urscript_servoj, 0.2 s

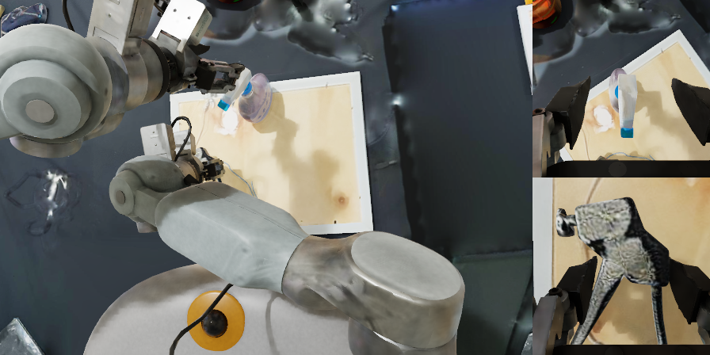R joints -26 84 -50 69 101 -26 62, 375 83 65, 20 5 -98, 16 -99 -1, 53. L joints -16 -62 72 -98 -115 29 -47, 514 -27 313, 40 -24 -88, -53 -85 0, 65. Camera 289 -187 848, 8 17 -98, -1 -98 -18
servoj([-0.4523, 1.4672, -0.8804, 1.1983, 1.7564, -0.4538, 1.0889]) # right
rq_move(108) # right
servoj([-0.2863, -1.0762, 1.2546, -1.7066, -2.0108, 0.4998, -0.8239]) # left
rq_move(76) # left

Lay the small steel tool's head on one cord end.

servoj([-0.4003, 1.5570, -0.9432, 1.0370, 1.7706, -0.4536, 1.0081]) # right
rq_move(221) # right
rq_move(74) # left
